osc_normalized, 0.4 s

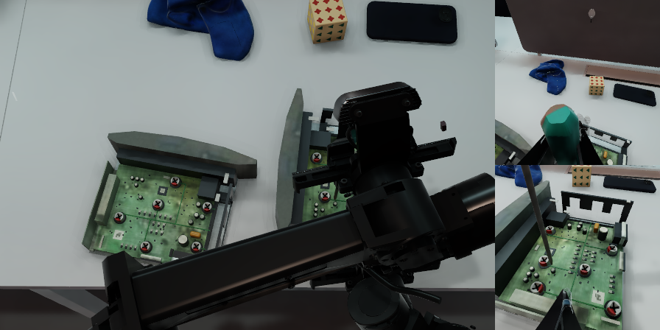R 235 -142 56, 89 13 -44, 14 -99 -1, 0. L 307 -106 265, 93 20 -32, 21 -98 2, 20. Camera 11 -2 847, 38 2 -93, 0 -100 -2

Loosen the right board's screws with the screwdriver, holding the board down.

[0.003, -0.002, 0.000, -0.002, -0.007, -0.001, 1.00, -0.005, 0.005, 0.003, 0.005, 0.001, 0.001, 1.00]
